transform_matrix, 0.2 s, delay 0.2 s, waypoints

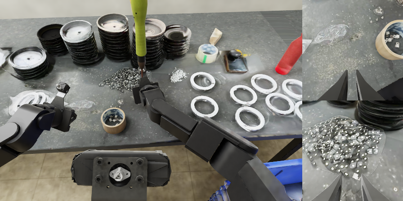R 597 25 33, 77 28 -57, 34 -94 -1, 28. L 409 247 94, 58 -20 -79, -33 -94 0, 12. Camera 22 -28 665, 63 1 -78, 3 -100 0
right matrix: 0.542 0.343 0.767 0.597 0.193 -0.939 0.284 0.025 0.818 -0.006 -0.575 0.033; gripper: 0.028
left matrix: 0.747 -0.332 0.576 0.409 -0.264 -0.943 -0.201 0.247 0.610 -0.002 -0.792 0.094; gripper: 0.012

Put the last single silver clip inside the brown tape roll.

right matrix: 0.570 0.336 0.750 0.605 0.196 -0.942 0.272 0.017 0.798 -0.008 -0.603 0.025; gripper: 0.030
left matrix: 0.746 -0.327 0.579 0.409 -0.261 -0.945 -0.197 0.247 0.612 -0.004 -0.791 0.094
